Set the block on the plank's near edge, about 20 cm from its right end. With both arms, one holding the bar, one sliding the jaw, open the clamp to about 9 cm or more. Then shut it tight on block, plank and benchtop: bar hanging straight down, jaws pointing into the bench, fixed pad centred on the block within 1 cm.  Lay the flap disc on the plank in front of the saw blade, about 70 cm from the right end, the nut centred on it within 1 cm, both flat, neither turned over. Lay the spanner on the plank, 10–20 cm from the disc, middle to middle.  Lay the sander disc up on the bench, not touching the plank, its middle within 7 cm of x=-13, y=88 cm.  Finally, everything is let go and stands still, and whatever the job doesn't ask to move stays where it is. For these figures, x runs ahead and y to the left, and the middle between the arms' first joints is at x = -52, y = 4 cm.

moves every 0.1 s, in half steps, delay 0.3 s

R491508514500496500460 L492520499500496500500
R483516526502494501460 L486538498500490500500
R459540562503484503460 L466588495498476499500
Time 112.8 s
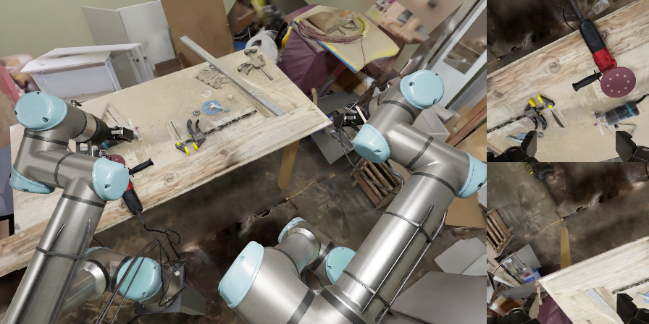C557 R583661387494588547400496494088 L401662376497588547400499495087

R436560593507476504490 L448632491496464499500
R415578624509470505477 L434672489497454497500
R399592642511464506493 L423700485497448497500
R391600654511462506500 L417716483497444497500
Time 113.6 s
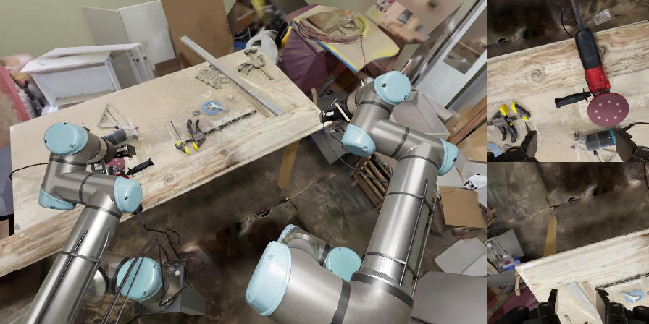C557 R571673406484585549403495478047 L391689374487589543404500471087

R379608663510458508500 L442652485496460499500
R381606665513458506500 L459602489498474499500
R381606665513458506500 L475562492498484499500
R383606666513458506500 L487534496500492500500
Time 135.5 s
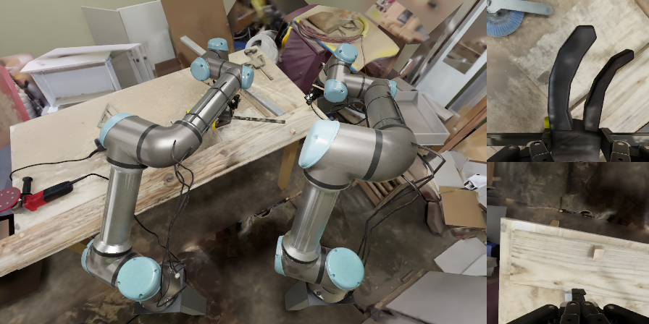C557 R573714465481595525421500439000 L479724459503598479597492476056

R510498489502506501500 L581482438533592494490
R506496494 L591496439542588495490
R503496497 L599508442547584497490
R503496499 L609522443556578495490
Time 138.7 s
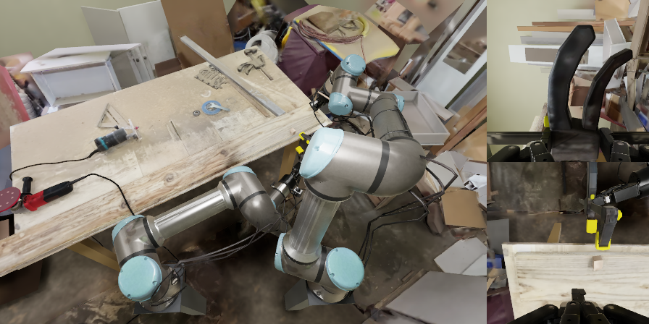C557 R577714457483594530413500450000 L577784432565498576502600501056

hold
hold
hold
hold
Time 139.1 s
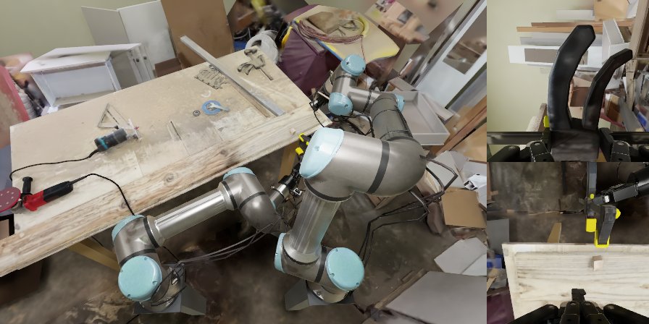C557 R577714457483594530413500450000 L577785432565498576502600501056

hold
R497506497496500499500 L496498507
R494510494494500498500 L492498512
R482526486487500494500 L482498530
R473538481480500489500 L475500544
R464550476473500485500 L469500557
R457560469470500482500 L464500566
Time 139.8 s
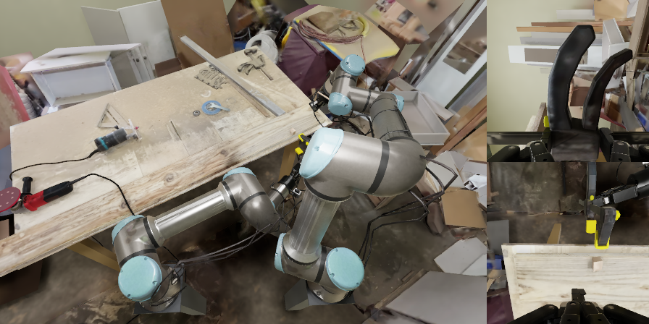C557 R577715457484594529413500450000 L576786432565498576502600501056

R454564466466500481500 L463502568
R450566465466500481500 L464502566
R454566466468500481500 L469506555
R457564469470500484500 L475510544
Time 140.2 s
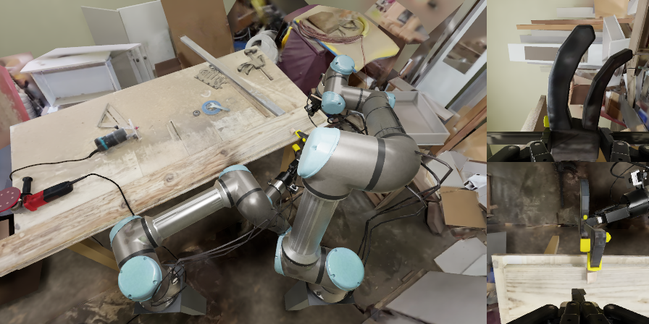C557 R574719455488597521413500451000 L573785437565498576502600501056

R468558477477500486500 L484514530
R476554484482500490500 L491516520
R484548491489500494500 L496514511
R491544495493500496500 L498510506
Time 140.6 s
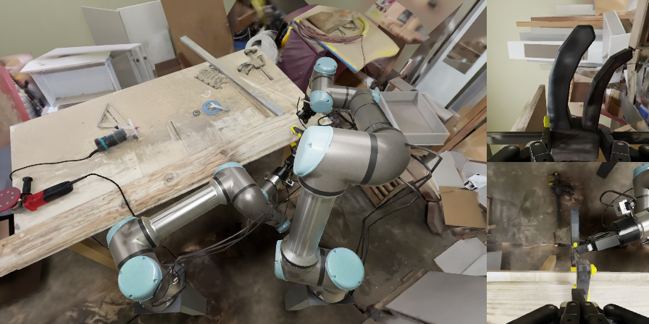C557 R567728450496600506413500451000 L568786445565498576502600501056

R494540498 L499506502
R496538499
R498532499
R498526499
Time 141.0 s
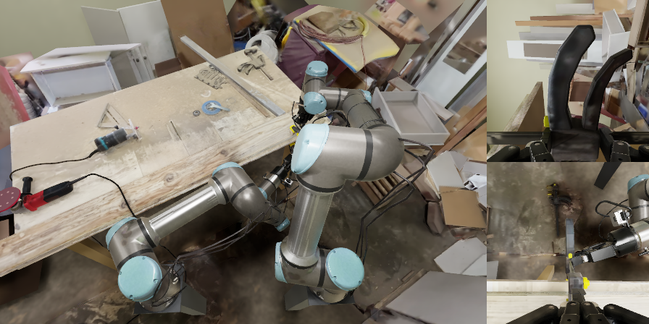C557 R565734448500600501413500451000 L568788447565498576502600501056

R498518499
R500512500
R500508500
R500506500
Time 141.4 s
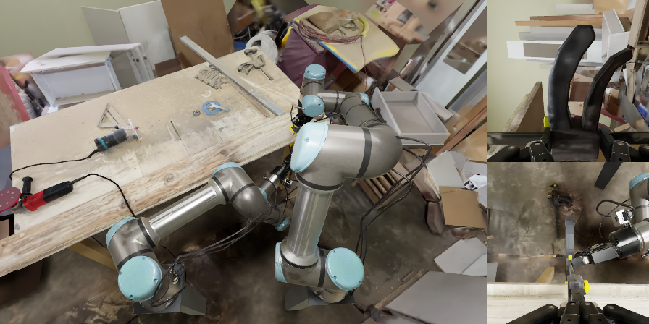C557 R565738448500600500413500451000 L568788447565498576502600501056

R500504500
hold
hold
hold
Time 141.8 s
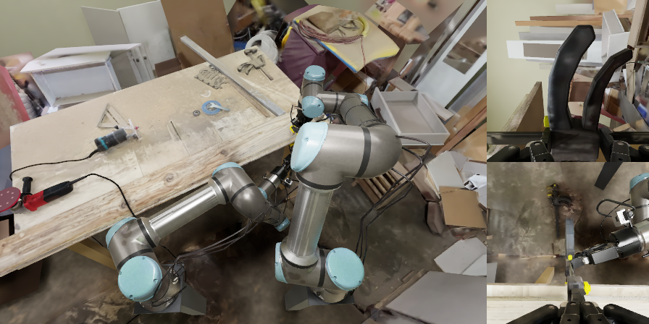C557 R565739448500600500413500451000 L568788447565498576502600501056

R500500500
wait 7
R500512500
R500512500
R500512500
R500510500
R499510497
R499510497
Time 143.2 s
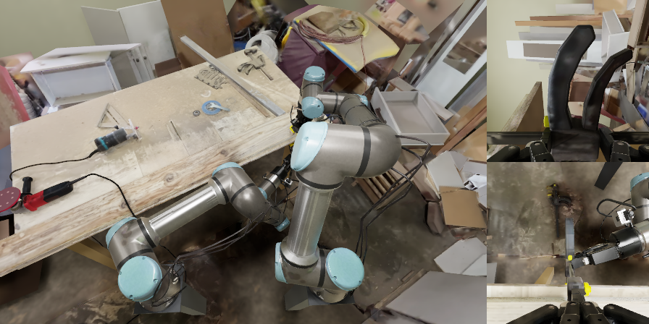C557 R565740448500600500413500451000 L568788447565498576502600501056

R499510497
R499510497
R499510497
R499508497
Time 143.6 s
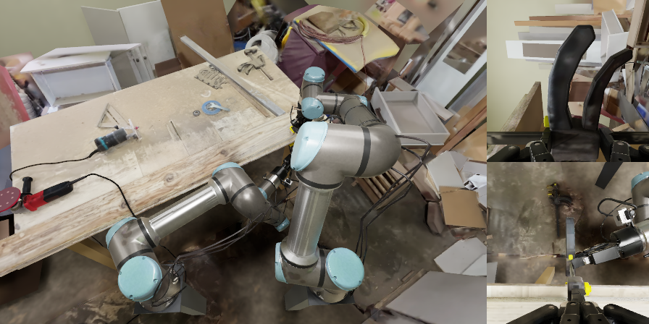C557 R565740448500600500413500451000 L568788447565498576502600501056

R499508497
R499508496
R499508496
R499508496
R499508496 L502494501
R499508496 L502492501
R499508496 L502484501
R499508496 L502476501
R499508496 L500470500
R499508496 L500466500
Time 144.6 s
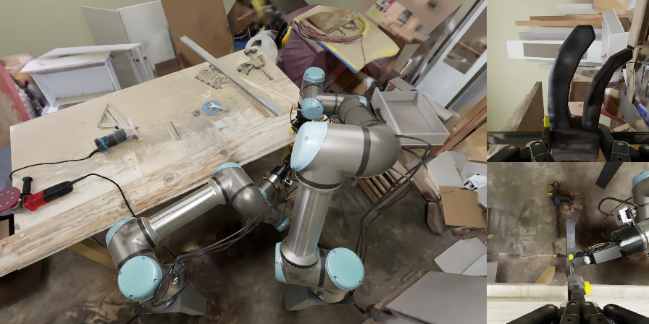C557 R565740449500600501413501451000 L568788447565498576502600501056

R499508496 L500464500
R499508496 L500464500
R499508496 L502466501
R499508496 L502468501
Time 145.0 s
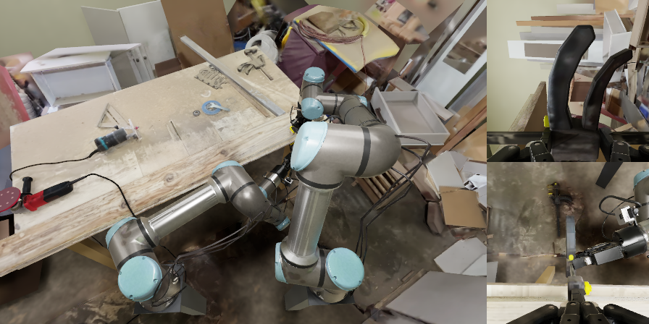C557 R565740449500600501413501451000 L568784447565498576502600501056

R499508496 L502474501
R499508496 L502478501
R499508496 L502482501
R499508496 L502486501
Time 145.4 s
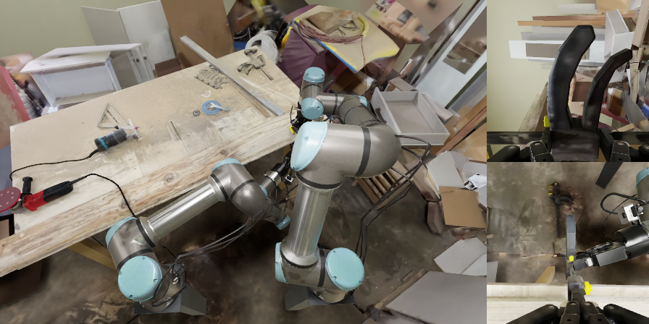C557 R565740449500600501413501451000 L567781447565498576502600501056

R499508496 L500488500
R499508496 L502486501
R499508496 L502484501
R499508496 L502482501
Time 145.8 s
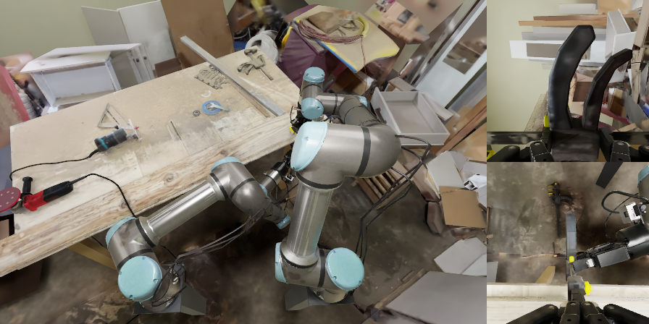C557 R565740449500600501413501451000 L567778447565498576502600501056

R499510496 L501482503
R500500500500500500500 L501482503
L503482503
L503484503
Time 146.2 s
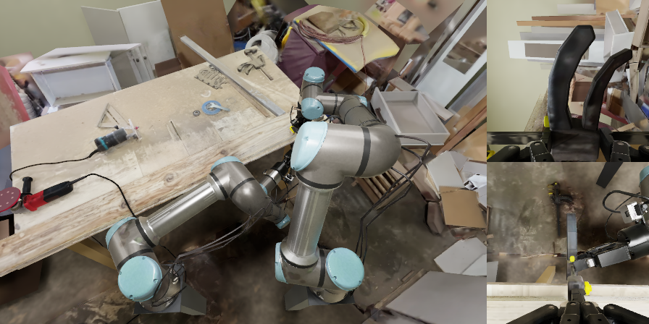C557 R565740449501600501413501451000 L567778447565499576501600501056

L503486503
L503488503
L500500500500500500490
hold
L501500498
L499500496
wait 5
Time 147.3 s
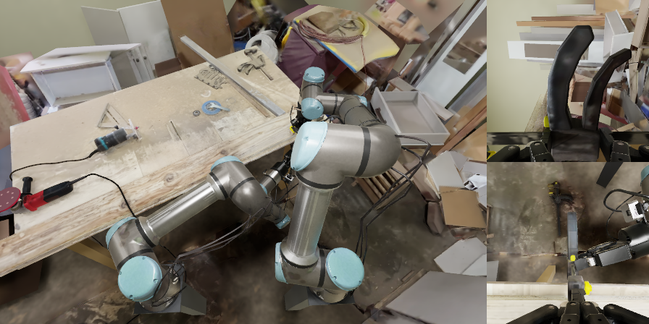C557 R565740449501600501413501451000 L567778447565499576501600500056

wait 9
R501494498 L503502499
R501486498
R501458498 L503504499500500500521
R501428498 L503506499500500500521
R502382501502502501500 L502508501500500500521
R500348500 L500508500500500500521
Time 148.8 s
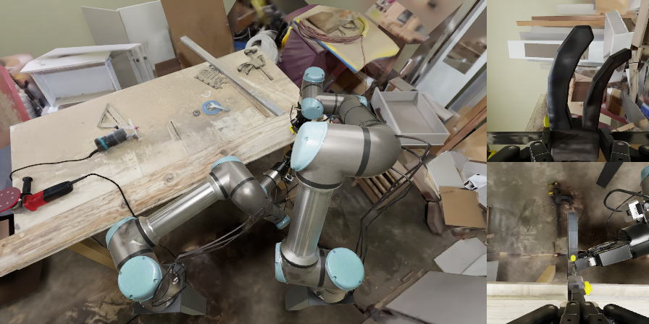C557 R565740449500600501413501451000 L567778446565499576501600501056

R504338495511516504532 L492508493499500502520
R505338491521528507532 L484516484499500504506
R509358486534546513532 L467516466
R512376483543558516531 L454514449
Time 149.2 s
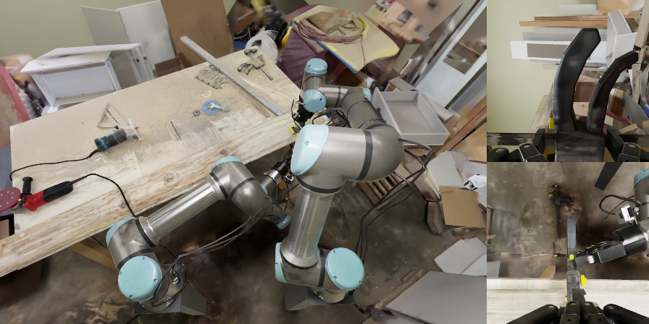C557 R565729449500600501413501451000 L568776446565498576502600501074

R512408483541556516515 L436504431494500506500
R511430485535550514500 L422494418492502510500
R508454488524534510500 L405474406486502517500
R506472494515522505500 L390458399482504522500
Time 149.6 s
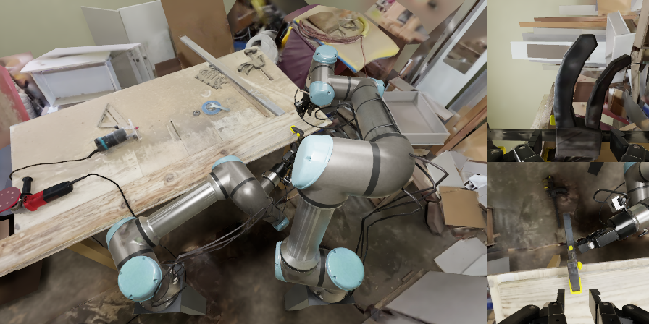C557 R565713448498599510407502462031 L565777444565498576502600501077

R504484495508512502500 L380440404473506531500
R503490499504506501500 L376430411468508540500
R503494499 L375418432458512551500
R502496501 L371414449451512560500
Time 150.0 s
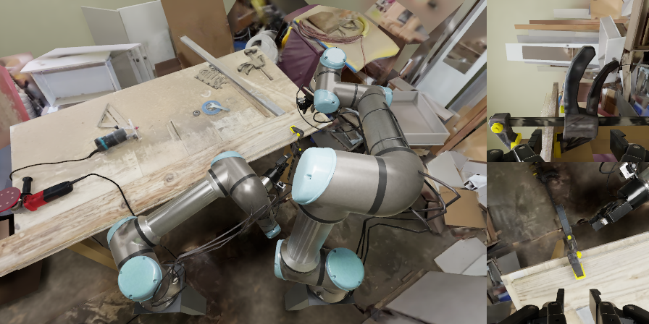C557 R567705446496597525402501481032 L554773432566504575497600497077

L371410464444514568500
L370408474441514571500
L366406477438516574500
L366404479437516576500
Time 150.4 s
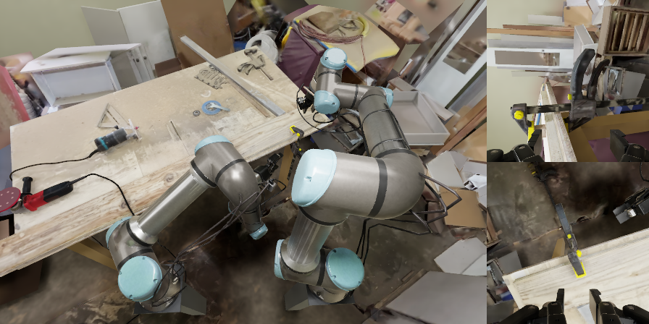C557 R567704446496597526401501483032 L543763424566523571481597486077

L363404481437516576500
L363400482435516576500
L362406497436512574500
L361406513437508570500
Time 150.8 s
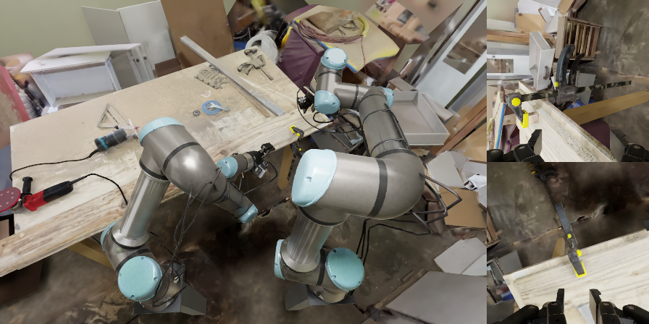C557 R567704446496597526401500484032 L528749422557560556451580465077

L362420543439498564460
L362434568441490557460
L368458608450480545460
L377480639457470534490
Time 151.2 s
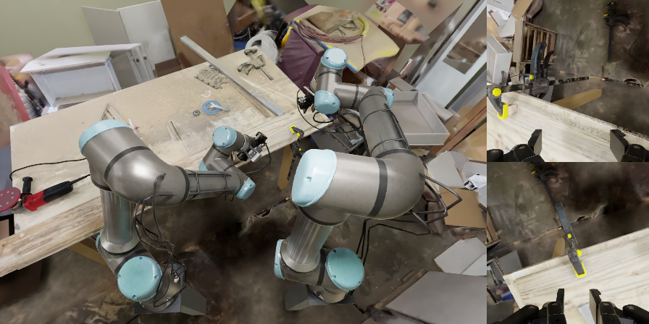C557 R567704446496597526401500483032 L517741422543581541433559454077

L388504663465462524464
L397522681470458520478
L400532690474454517492
L402540697474452515495
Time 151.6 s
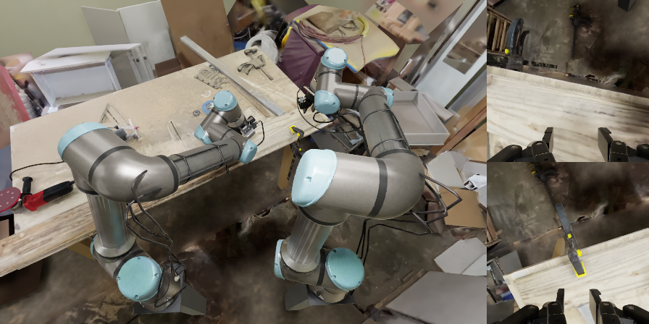C557 R567704446496597526401500483032 L502732432523594523426533441053

L403542700477452513500
L405544700477450512500
L405546700477450512500
L405546700477450512500
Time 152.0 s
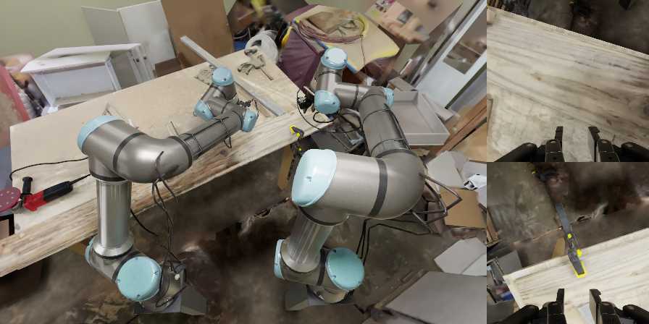C557 R567704446496597526401500483032 L490734457512598515437519425031

L405546694477452512500
L411544681479456512500
L426540638482466509500
L439536604485472508500
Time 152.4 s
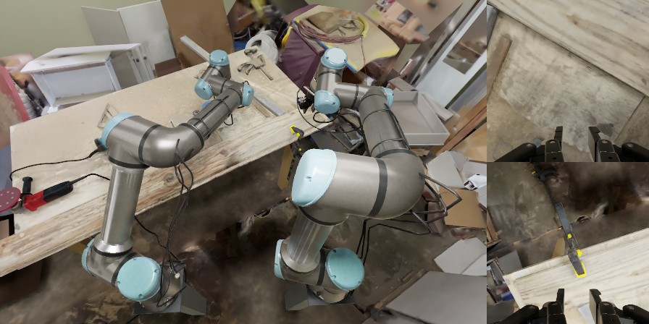C557 R567704446496597526401500483032 L481736479506599510451511413032

L449534574494478504500
L460530544497484503500
L470526522499490504500
L480522508497494503500
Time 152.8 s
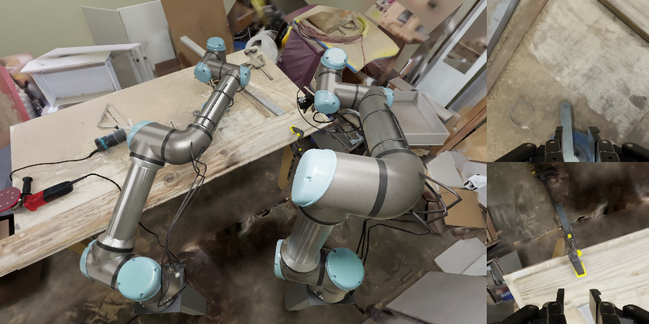C557 R567704446496597526401500483032 L472739503501600503467503406032

L487520500
L490518497
L491518495
L493516496
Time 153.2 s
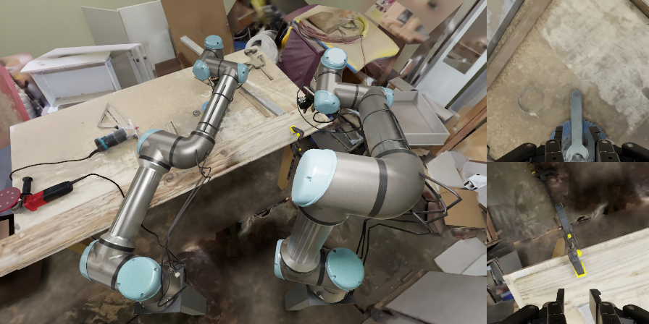C557 R567704446496597526401500483032 L469741507501600504472504404032

L495512496
L497506497
hold
hold
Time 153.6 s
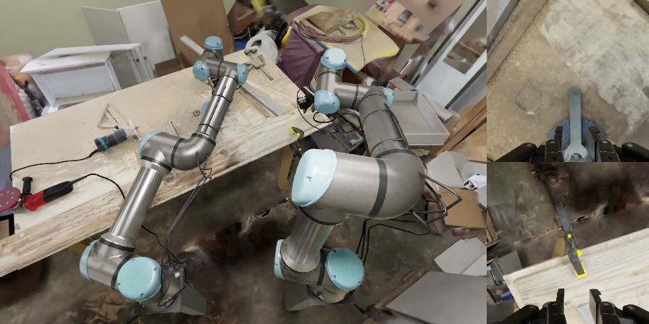C557 R567704446496597526401500483032 L468742507500600503472503404032

hold
L501496503
L501496503
L501494503
L501494503
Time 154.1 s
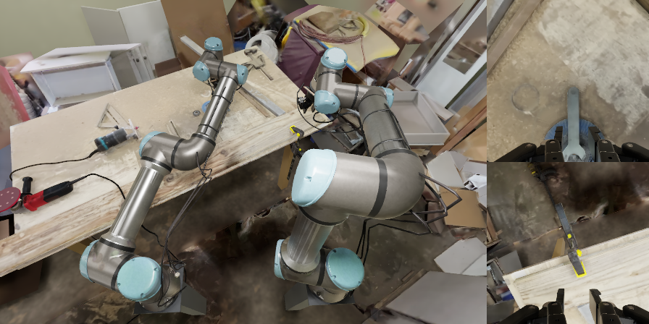C557 R567704446496597526401500483032 L467743506499600502473501404032

L502496501
hold
hold
hold
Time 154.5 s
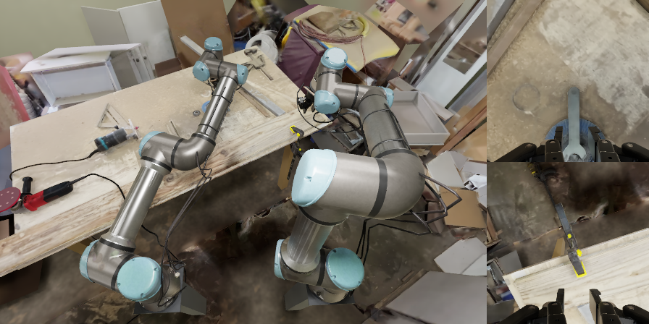C557 R567704446496597526401500483032 L467743506499600502473502404032

hold
L503506499501500498500
L504512499
L508522502505498497500
L508528496505498497500
L510542495509498497500
L512552489511498497500
L516560484514498496500
